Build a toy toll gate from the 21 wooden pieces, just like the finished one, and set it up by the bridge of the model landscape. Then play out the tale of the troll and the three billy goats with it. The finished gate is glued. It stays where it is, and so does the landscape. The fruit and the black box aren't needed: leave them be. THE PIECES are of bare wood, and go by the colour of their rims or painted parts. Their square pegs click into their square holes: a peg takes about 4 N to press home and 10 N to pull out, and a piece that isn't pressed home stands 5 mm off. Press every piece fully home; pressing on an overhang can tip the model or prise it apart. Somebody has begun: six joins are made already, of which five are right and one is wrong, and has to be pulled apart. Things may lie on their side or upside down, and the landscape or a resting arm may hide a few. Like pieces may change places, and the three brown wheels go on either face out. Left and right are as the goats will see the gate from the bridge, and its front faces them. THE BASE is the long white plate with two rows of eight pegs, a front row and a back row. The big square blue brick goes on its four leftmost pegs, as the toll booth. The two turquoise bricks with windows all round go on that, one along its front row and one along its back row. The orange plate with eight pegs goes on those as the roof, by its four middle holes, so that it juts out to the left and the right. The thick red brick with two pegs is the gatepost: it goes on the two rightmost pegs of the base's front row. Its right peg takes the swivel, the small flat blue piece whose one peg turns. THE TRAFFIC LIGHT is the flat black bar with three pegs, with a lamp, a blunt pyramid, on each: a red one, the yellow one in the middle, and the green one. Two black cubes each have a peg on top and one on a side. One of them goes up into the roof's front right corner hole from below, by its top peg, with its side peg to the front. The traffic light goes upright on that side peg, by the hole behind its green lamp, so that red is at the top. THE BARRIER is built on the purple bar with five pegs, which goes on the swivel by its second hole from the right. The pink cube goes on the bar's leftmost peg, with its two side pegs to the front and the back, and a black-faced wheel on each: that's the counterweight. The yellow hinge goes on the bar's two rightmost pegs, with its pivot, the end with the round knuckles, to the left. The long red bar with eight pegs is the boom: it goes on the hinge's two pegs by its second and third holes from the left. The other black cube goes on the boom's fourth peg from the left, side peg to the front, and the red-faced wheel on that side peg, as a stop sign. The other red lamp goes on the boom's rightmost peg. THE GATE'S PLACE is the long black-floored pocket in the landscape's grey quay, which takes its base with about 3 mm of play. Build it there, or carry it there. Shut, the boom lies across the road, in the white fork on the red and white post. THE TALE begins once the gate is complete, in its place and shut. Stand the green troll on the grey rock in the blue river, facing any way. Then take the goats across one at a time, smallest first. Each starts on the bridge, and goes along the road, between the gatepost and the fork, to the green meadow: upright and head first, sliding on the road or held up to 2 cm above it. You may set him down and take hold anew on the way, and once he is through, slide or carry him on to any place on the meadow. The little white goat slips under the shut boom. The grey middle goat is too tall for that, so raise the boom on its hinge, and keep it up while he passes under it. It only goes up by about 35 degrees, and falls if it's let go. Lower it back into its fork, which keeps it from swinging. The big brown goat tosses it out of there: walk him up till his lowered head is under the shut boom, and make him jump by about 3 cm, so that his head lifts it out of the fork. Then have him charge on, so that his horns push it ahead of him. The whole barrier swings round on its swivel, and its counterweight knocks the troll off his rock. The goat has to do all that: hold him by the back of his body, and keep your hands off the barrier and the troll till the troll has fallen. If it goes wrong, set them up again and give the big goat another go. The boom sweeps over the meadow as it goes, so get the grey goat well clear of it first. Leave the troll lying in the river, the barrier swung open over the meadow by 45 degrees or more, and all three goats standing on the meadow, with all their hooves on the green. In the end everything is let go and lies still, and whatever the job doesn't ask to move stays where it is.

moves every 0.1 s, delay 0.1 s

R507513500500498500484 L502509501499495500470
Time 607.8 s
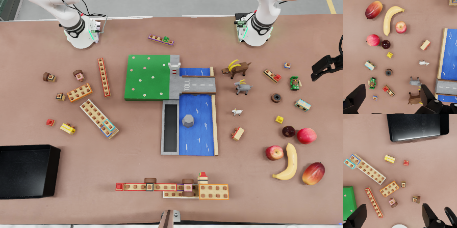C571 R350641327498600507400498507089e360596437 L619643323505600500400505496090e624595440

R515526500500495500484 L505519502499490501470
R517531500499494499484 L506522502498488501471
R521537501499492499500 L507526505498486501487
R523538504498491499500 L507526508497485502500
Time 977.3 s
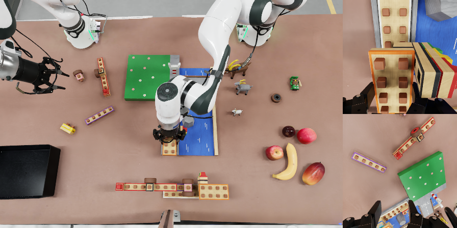C571 R394682344544588519533465587048e364594449 L496738293500597474600500498063e566653407

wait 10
L502507503
L503513505502500499490
L504520506503500498490
L505526508503500498490
L507532510504499498490
L508539512505499497490
L509545514505499497490
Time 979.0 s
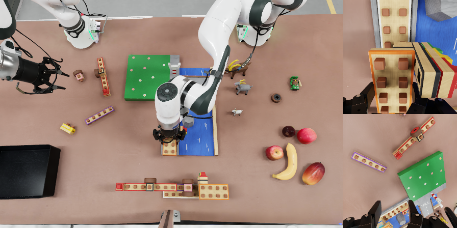C571 R394682344544588519533465587048e364594449 L496739294500597474600500498063e566654407

L511550516506499496490
L511547515506499497490
L500500500500500500490
L500500500
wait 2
R497507505497494501512 L500501500500500500517
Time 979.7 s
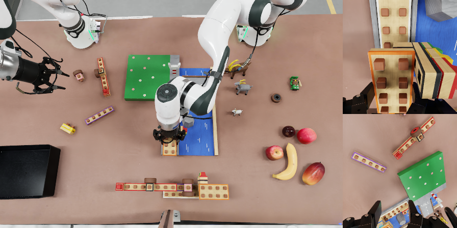C571 R394682344545588519533465587048e364594449 L496740294500597474600499498063e566654406

R494514511495488501512 L500501500500500500517
R491520517492482502511 L500490503500500500517
R488524521491479503500 L500478506500500500512
R486524524490477504500 L500467509
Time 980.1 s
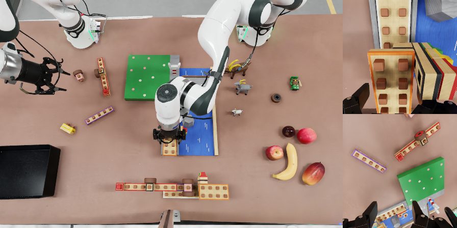C571 R393686346544588519522469592060e364594449 L496740294500597474600499498080e566654407

R484523526490475505500 L501458513
R484521526490474505500 L510455518
R484519525490474505500 L519455522501498499500
R486517522491476505500 L534464527502494499500
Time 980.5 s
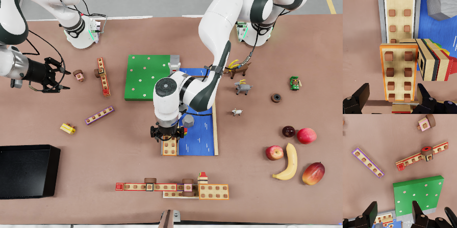C571 R390693352539590521498478598060e364593452 L493731294498596473600501498080e567649408

R487515520492478506500 L545472532503490500500
R488512517493481506500 L548480533503488501500
R489510516494482505500 L552488535503485502500
R489510515494482505500 L553493536503484503500e526439530
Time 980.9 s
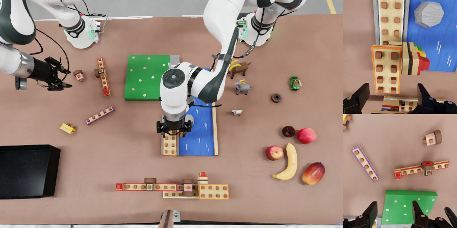C571 R388699356534592522478485597060e364593454 L502723298500597475600501504080e569637414

R488510515494481505500 L555496537503482504500e529442529
R490506512495486505500 L543496531502487503500
R490506512495486504500 L543496532502486502500
R490507513495484504500 L544496533501485502500
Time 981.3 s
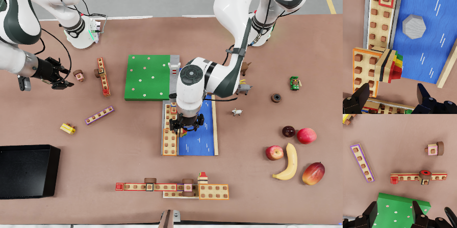C571 R386702359530593522464490593060e365593456 L515723304499598478598505519080e574626419

R489508514495483504500 L547498532501484502500
R488510515495481505500 L551499533501482502500
R488510515495480505500 L554499534501481502500
R488509514495481504500 L549498533501482502500
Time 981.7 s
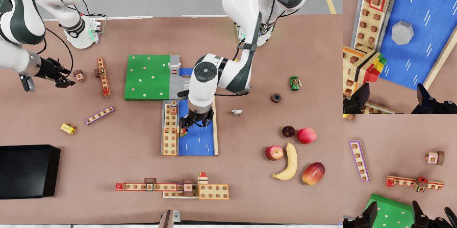C571 R385706362526594523450493586060e365593457 L526725309499598480593508535080e578619423

R488509514495481504500 L549498534501482503500
R488509515495480504500 L549499535501481503500
R488508514495481504500 L544499533501483503500
R488508514495480504500 L545499533501482503500
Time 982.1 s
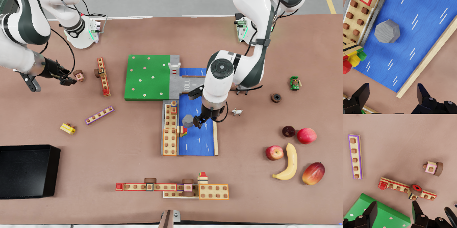C571 R383710365522595524435496576060e365593458 L539726313500598482585510552080e583613426

R488508514496479504500 L545499534502481503500
R488507513496482504500 L540499531501483502500
R488508513496481503500 L541499532501483503500
R487509513496479503500 L542499533501482503500e540475516
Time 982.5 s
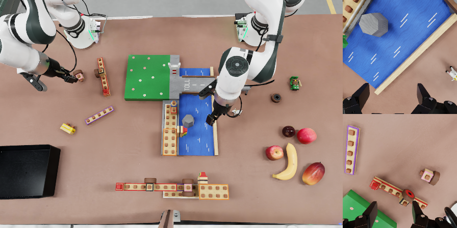C571 R382714369517596524422498563060e365593459 L551727318500599484574510567080e589608429

R488507512497481503500 L537499531501484503500
R488507513497480503500 L539499533502483503500
R488508513497479503500 L541499533502482504500
R488507511497481503500 L536498529501484504500
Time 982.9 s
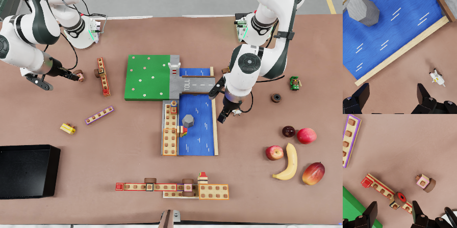C571 R380718372513596525412499547060e365593459 L563729323501599486560510579080e595604431

R488508512497481503500 L537499530501483504500
R487509513497479503500 L538500532502482504500
R488507511497481503500 L532500531502484503500
R488507512497480503500 L533500532501484504500
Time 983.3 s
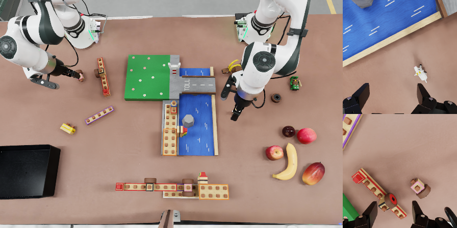C571 R378722375508596526405500530060e365593459 L575730327502599488544510589080e601601433

R488508513497479503500 L534500533501483504500
R489506511498481503500 L528500531501485504500
R489508512498480503500e491500509 L530501533502484505500
R488509512498479503500e491500508 L531501533501483505500
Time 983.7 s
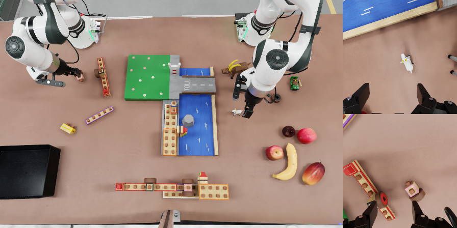C571 R376726378503596526401500512060e364593460 L587731332503600491528508596080e608598435

R489508511498481502500 L527501530501484504500
R489510511499480502500 L529502531501484505500
R488511511499479502500 L530502532501483505500
R489509510499481502500 L528502529501484505500
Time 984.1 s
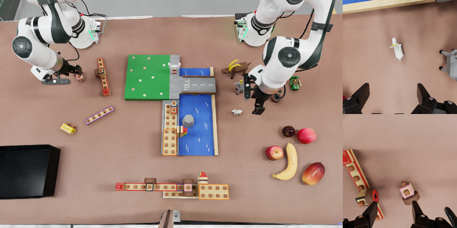C571 R374730382499596526400500494060e363593460 L598733337504600493510507599080e616597437

R489512510499481502500 L530502530501484505500
R489513510500480502500 L531502530500483505500
R489513509500480502500 L528501529500484505500
R490514509500481502500 L528502530500484505500
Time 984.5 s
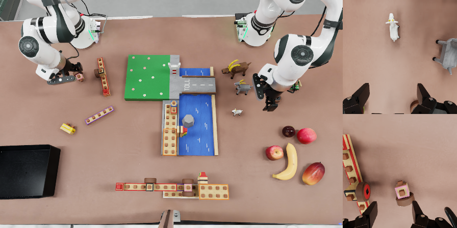C571 R372734386495596526403501476060e363593459 L611734342504600496491505600080e624595439

R491516507501482502500 L529502530500484505500
R491517506501483502500 L529503529500484505500
R492519505501485502500 L530504529500484505500
R492522503501488502500 L530506529500485505500
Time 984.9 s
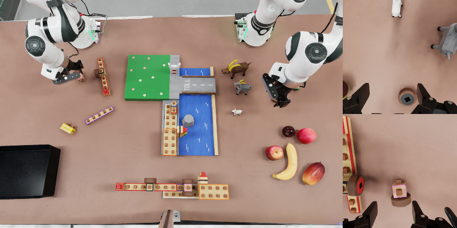C571 R370738389491596525408501462060e363593459 L623736348504600498474503596080e631595442

R493524503501489502500 L531507529500485504500
R494518501501492502500 L517504523499489504500
R495512499501494502500 L514507521499490503500
R496506497501496502500 L511509519498491503500
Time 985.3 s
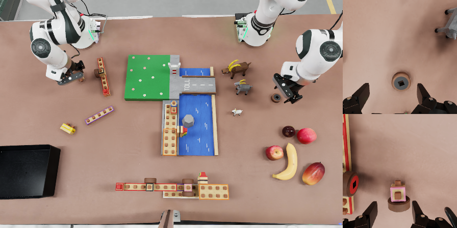C571 R369744391489596525411501455060e364593455 L636738353502600501459500591080e635595444

R496502495500496502500 L511512519498491502500
R496500495500497502500 L510512518499492502500
R496500494500497502500 L504514514499494502500
R498500495 L498515510499496501500
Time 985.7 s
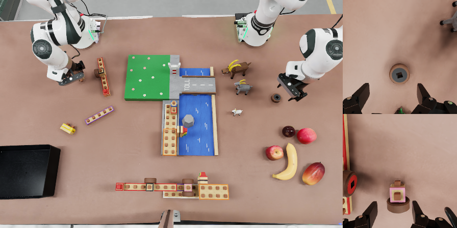C571 R369745391488596525412501453060e364593453 L642741357501600501451500587080e637595445

R499500496 L494517507499497501500
R500501497 L491517506
L491517506
L492517506500501500500
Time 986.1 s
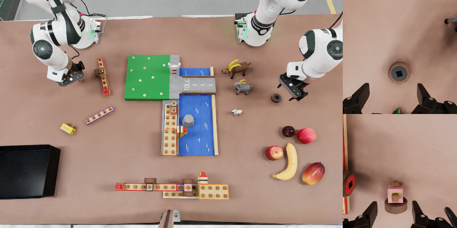C571 R368745390487596525413501451060e363593453 L643744358500600500447500585080e635595443

L492516506
L493515506500501500500
L493512506
L493509506
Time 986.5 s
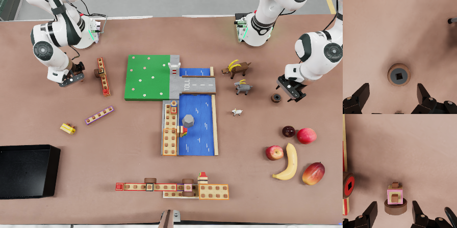C571 R368745390486596526412500452060e363593452 L643747358501600501446500584080e629596439

L493506506
L492505505
L491504505
L492504505
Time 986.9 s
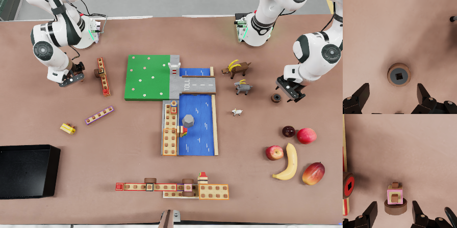C571 R368746390486596526412500452060e363593452 L643748358502600501446500584080e627596437

L494503505
L496501503
L498500501
L498499500
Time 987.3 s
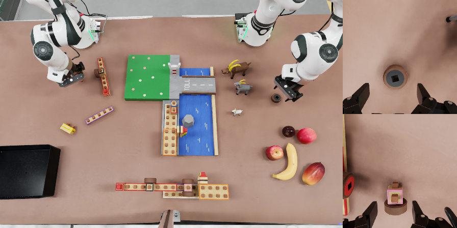C571 R368746390486596526412500452060e363593452 L641749359501600501447500585080e627596437

L498498500
L498498500
L498498500
L498498500
L498498500
L498499500
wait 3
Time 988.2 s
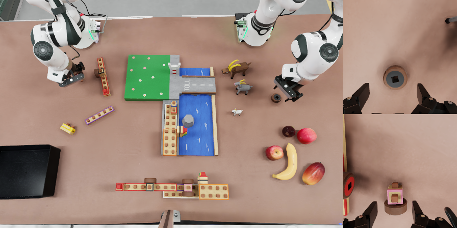C571 R368746390486596526412500452060e363593452 L641749359500600500447500585080e627596438

hold
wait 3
R500508503 L501509500
R499516505 L501517500
R499521506 L502523501
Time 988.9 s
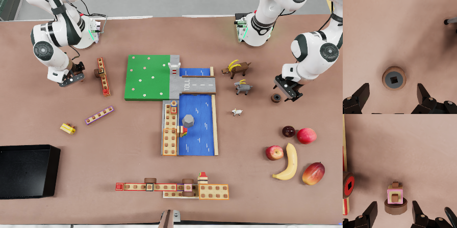C571 R368746390486596526412500452060e363594451 L640749359498600500447499585080e627596437

R499525505 L508527501501500496500
R499526504 L513527501501500494500
R499526502 L514525500502500494500
R499524501 L513522499501500495500
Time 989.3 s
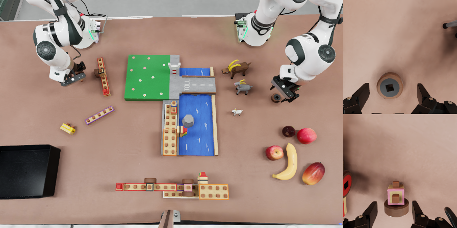C571 R368749392486596526413500452060e364594450 L638754360496600499447499585080e620597433

R498522500 L511519497501500496500
R498519499 L509515496501500496500
R498518499 L509515497501500497500
R497518500 L508516497501500497500
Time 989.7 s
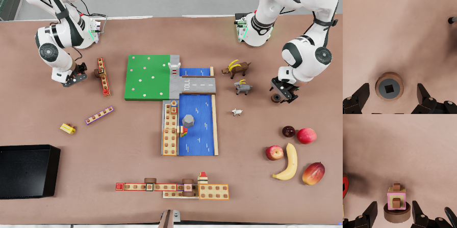C571 R368752393485595526413500451060e364594446 L639757360497600499447499585080e616599429

R497517500 L508516497501500497500
R497515499 L508514498501500497500
R497513499 L508512498502500497500
R497512498 L507511499502500497500
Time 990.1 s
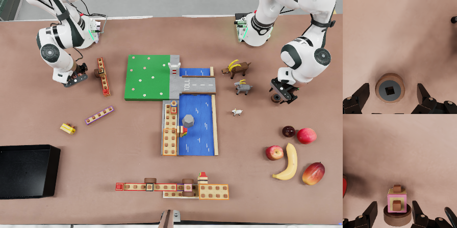C571 R368754394485595526413500451060e364595444 L639759360497600499447500585080e615600427

R497511498 L507510499501500497500
R497511497 L506510499501500497500
R497510499 L506510500501500497500
R498508499 L506508500
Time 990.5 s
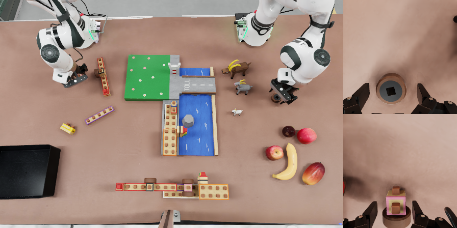C571 R367756393486596525412500452060e364595442 L640760359499600499447500585080e614601425

R499504499 L504505500
L502502499
R500498498
R500497497 L499498500
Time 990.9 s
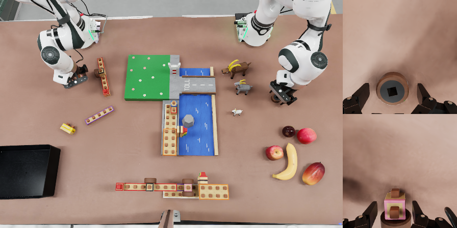C571 R367758394486596526412500452060e364595440 L641762359501600500447500585080e611603423

R500497497 L498497501
R500497498 L498498501
R500498499 L498498501
R500498501 L498498501
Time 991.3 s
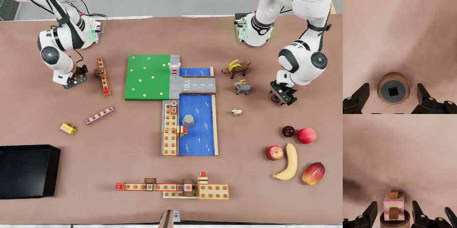C571 R367758393486596525412500452060e364595440 L642762359501600500447501585080e611603423

R500498501 L498498501
R500498502 L498498501
R500498502 L497498501
R500498502500500501460 L497498501500500502460
R500498502500500501460 L498498501500500501460
R500498502500500501460 L498498502500500501460
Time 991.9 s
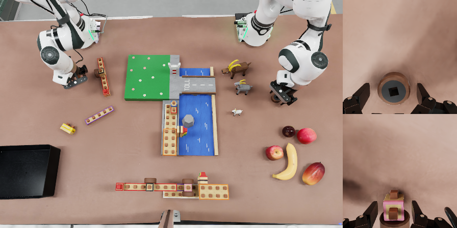C571 R367757393486596525412500452041e364595440 L642761359501600500447501585063e611603423

R500498502500500500460 L498499503501500501460
R500498501500501500468 L499500503501500501460
R501498501500501500468 L500500503501500500460
R501498501500501500468 L500500502501500500460
